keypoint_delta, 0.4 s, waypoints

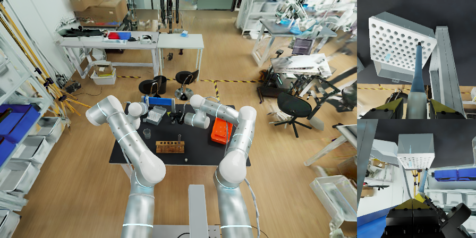R -76 1093 951, -84 26 48, -49 1 -87, 0. L -265 1091 1019, 7 71 70, -100 2 7, 31. Camera 1269, 1 77 63, 100 -2 0

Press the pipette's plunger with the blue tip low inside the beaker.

L500499502530500498468501502
